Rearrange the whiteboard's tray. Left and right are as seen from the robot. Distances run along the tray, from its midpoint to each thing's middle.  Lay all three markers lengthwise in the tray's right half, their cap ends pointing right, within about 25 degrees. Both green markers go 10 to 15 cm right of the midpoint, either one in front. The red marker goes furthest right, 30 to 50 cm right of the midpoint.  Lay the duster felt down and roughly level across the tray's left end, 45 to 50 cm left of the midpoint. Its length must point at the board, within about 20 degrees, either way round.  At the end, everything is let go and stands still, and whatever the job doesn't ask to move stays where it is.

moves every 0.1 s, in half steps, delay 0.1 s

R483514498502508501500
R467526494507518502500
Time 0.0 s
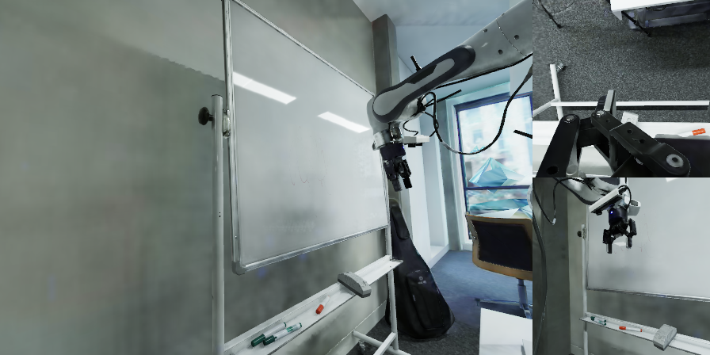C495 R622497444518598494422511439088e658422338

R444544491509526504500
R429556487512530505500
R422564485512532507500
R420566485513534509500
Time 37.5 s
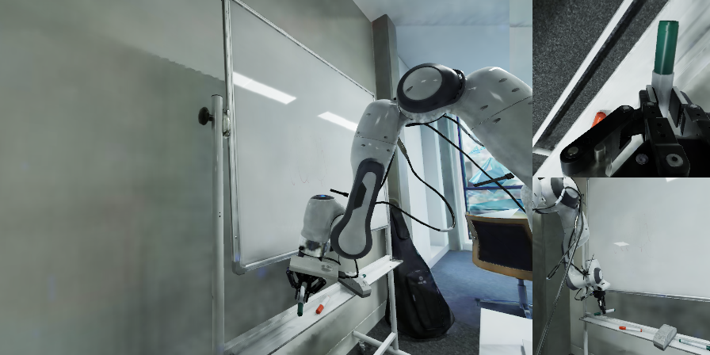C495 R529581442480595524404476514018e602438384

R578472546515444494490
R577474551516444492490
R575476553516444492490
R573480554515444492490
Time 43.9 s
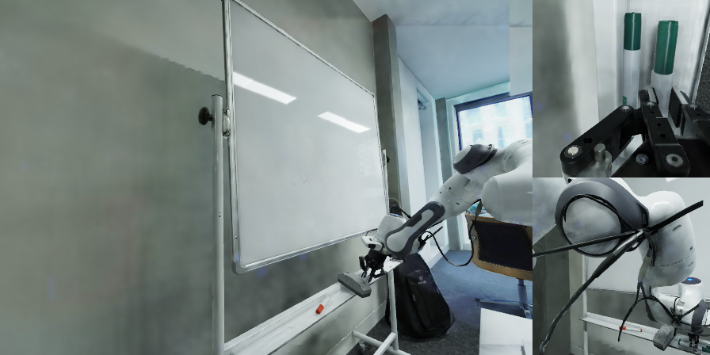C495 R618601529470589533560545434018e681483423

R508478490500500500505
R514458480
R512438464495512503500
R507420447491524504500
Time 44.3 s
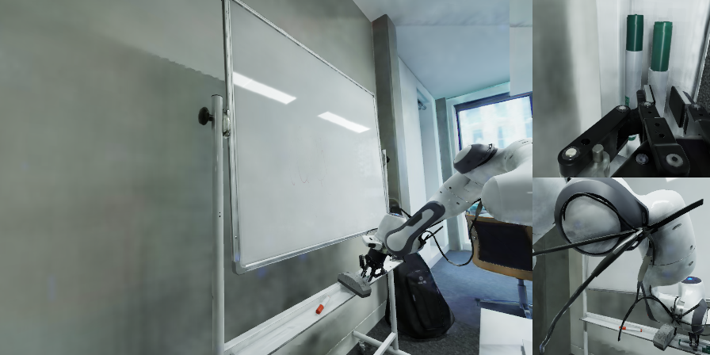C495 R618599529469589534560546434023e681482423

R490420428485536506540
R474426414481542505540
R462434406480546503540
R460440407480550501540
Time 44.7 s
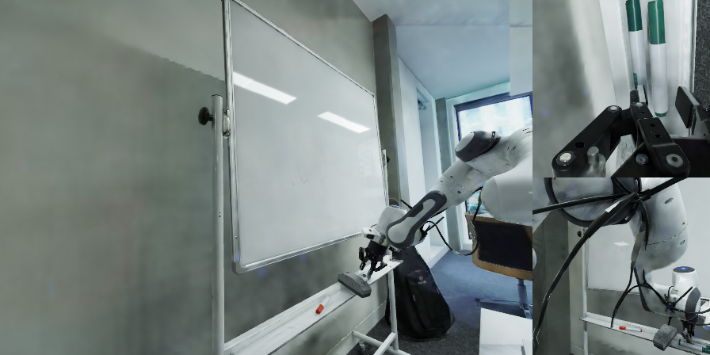C495 R615590523469589534546545424039e680471420

R461444409481552499540
R466444414483552498534
R481454433487540497525
R489458439489536497516
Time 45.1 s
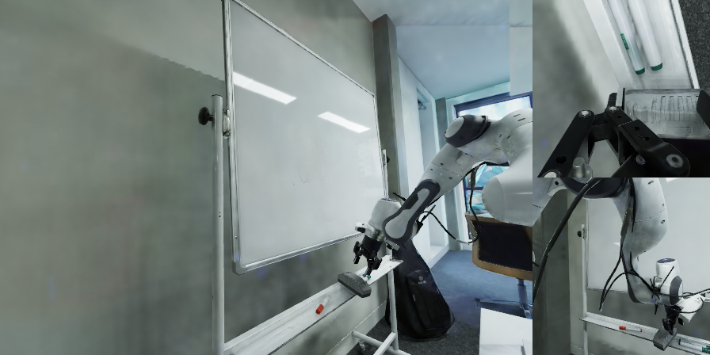C495 R606583513473591532527539412076e670458417

R492462444491532498507
R493468446491530498500
R492472451493526498500
R493474456493526498500
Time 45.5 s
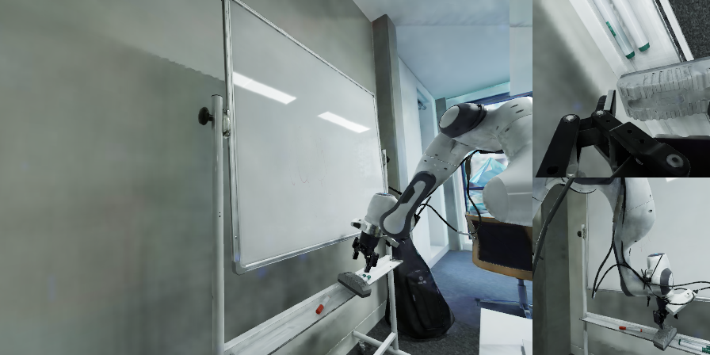C495 R603579508477592531514535407088e664450414

R495478462496524499500
R496480466496522499500
R498482468496520499500
R498482469496520499500
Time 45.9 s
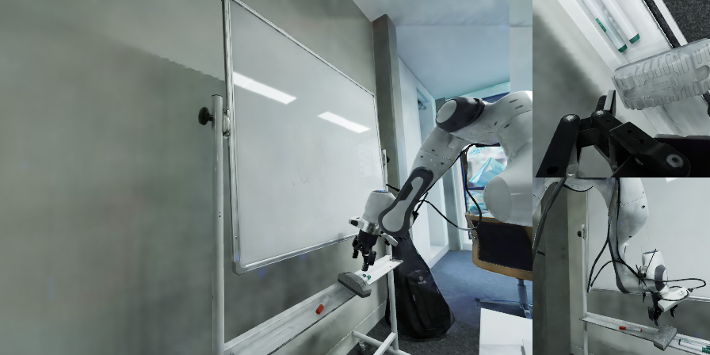C495 R601577504479593531504533406088e660446411

R497482470496520499500
R499486473496516499500
R502488477490550511500
R505492480483582523500
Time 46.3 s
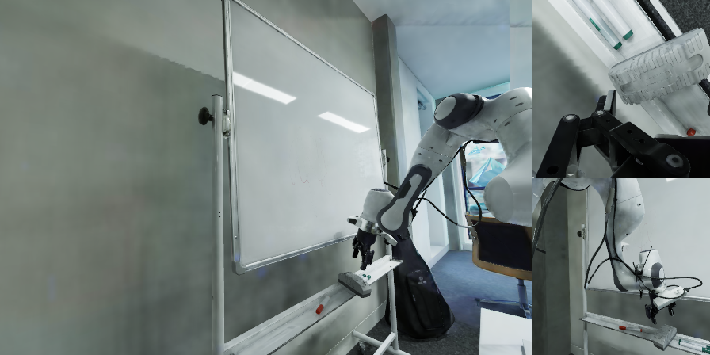C495 R599575503480593531495531405088e657444410

R506492482479608532500
R504492483476620535500
R504490483474624537500
R504490483474626537500
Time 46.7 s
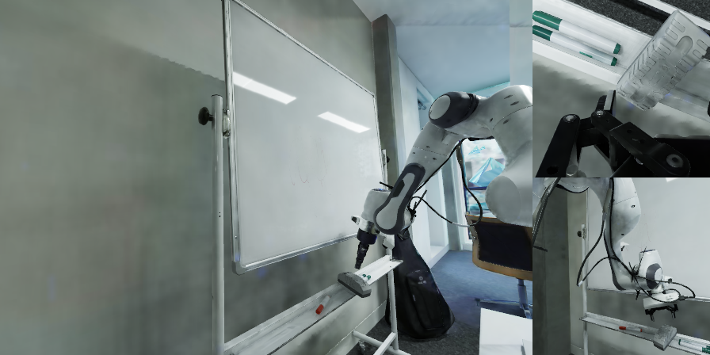C495 R599575503480593531444516418088e652442409

R505492480482590525500
R505494480489552513500
R505494478493526504500
R507496480496514501500
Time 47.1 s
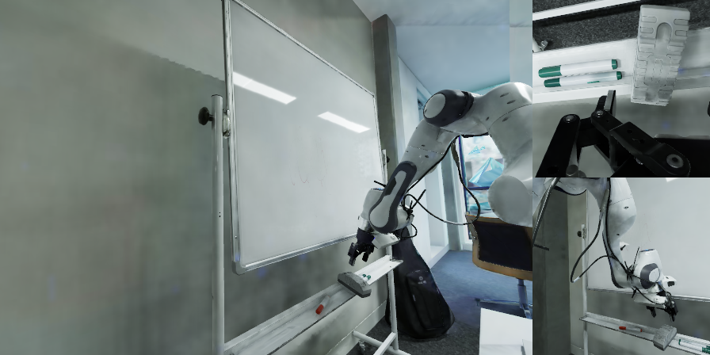C495 R599575503481593532414500448088e648441408

R505498480496508499500
R503498479
R501498481
R501496487
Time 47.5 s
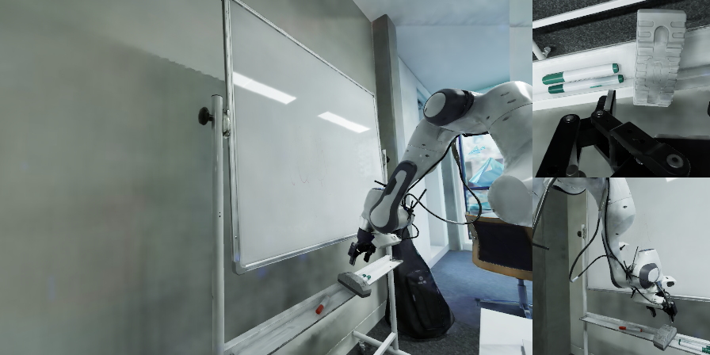C495 R600574502481593532412499452088e647440407

R502498491
R501500496
hold
hold
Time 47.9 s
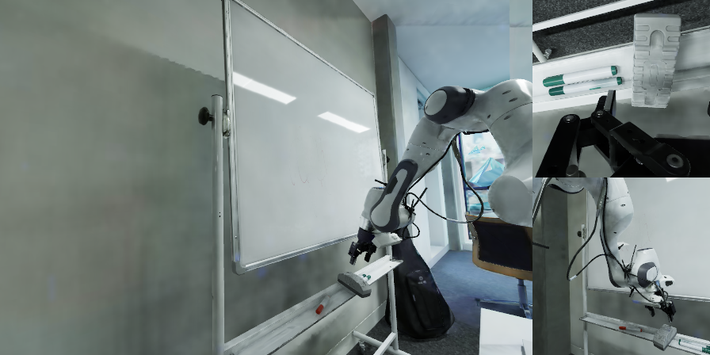C495 R600574500482593531412499453088e647439406

hold
hold
hold
R499500504
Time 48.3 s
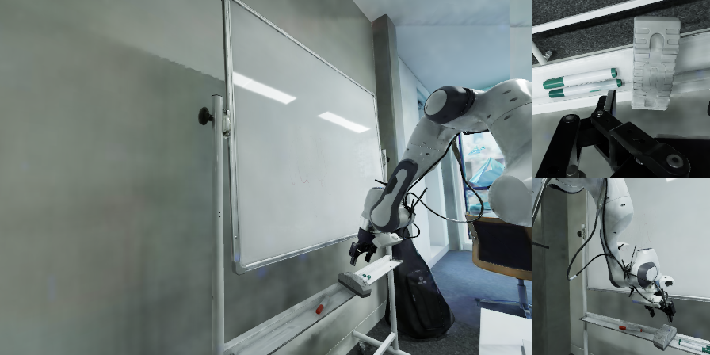C495 R600574500482594531412499453088e647439406

R499498504
R493524512
R486548518
R482574525
R475594531
R471606540
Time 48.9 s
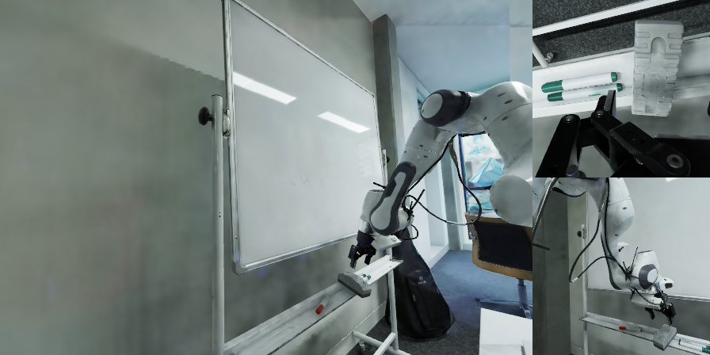C495 R600578500484594530412501452088e644442409

R471614547503500505500
R476594543503500505500
R481580538505500505500
R484564535505500505500
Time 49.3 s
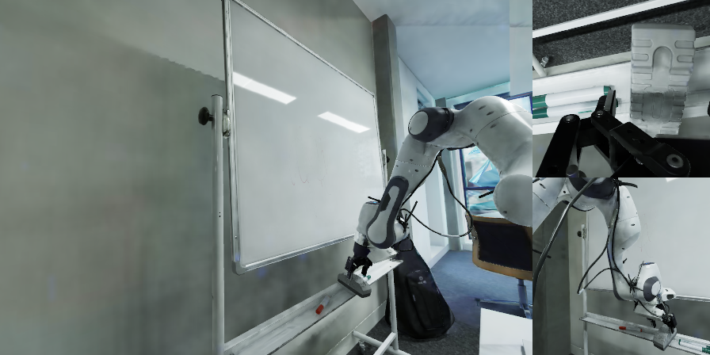C495 R597591504484594529412500452088e640450416

R486546528505500505500
R489532523505500505500
R492522517503500505500
R495518514
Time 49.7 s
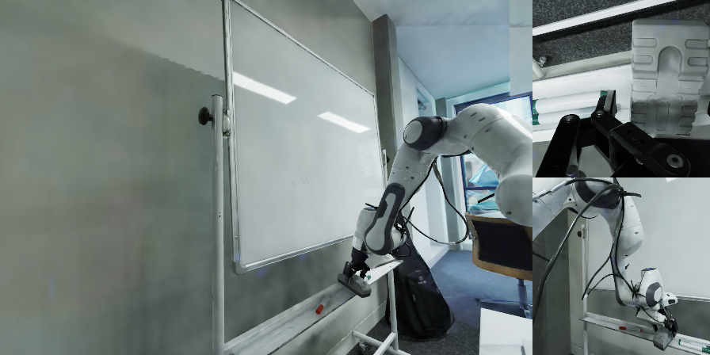C495 R595595506484594530412500453088e638455420

R494518510503500503460
R496518507503500503460
R495518505503498503460
R497514505503498503460
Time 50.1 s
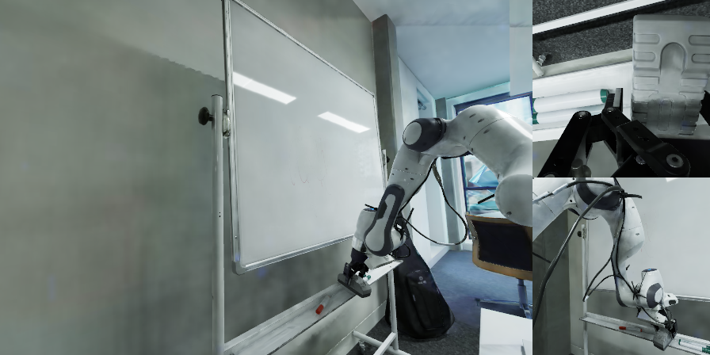C495 R595596507483594530412500453070e638456420

R499508504502500501460
R500502502500500500460
R500494500500500500460
R502484500500500500460
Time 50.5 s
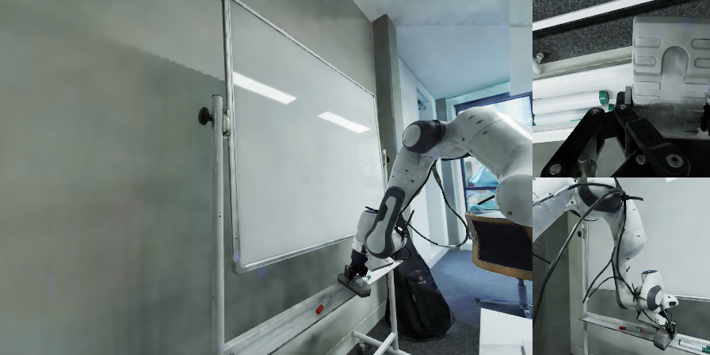C495 R595597508482593531412499452058e639457421

R501464498501494498490
R500448494501488496490
R497426486502478493490
R498408478503472489490
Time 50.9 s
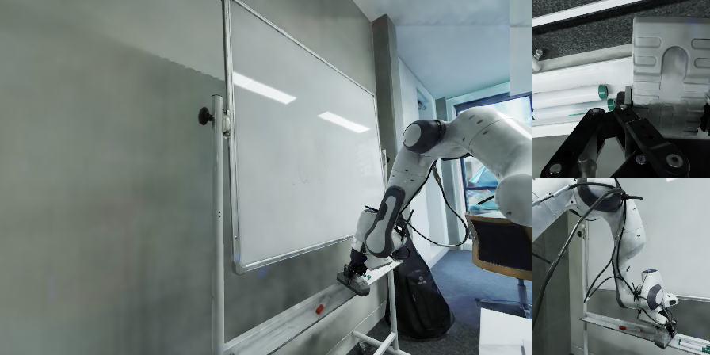C495 R593595509481593532413500450058e639456421

R508422473501476489490
R513442470499484490490
R516464467496490491490
R514476467496492491490
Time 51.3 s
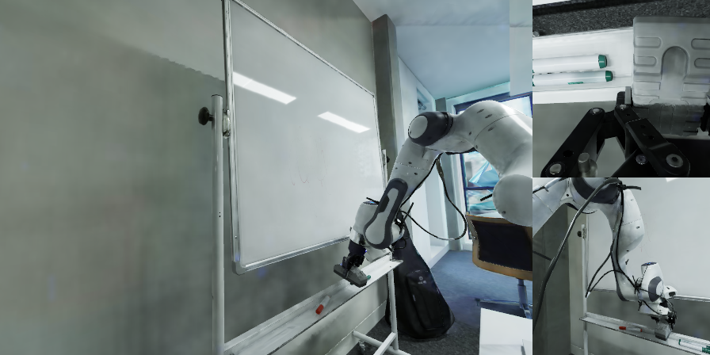C495 R592587510480592533418503443058e642452418

R513480470496494493490
R514480474496494493490
R513480478497496495490
R511482485
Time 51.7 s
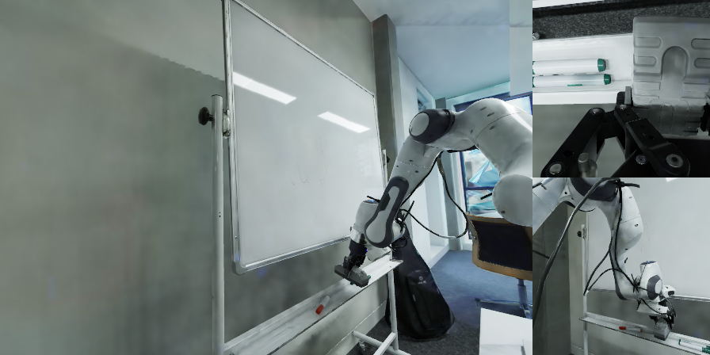C495 R593586507482593532419504441058e642450417

R506488492
R501496498
hold
R495506503
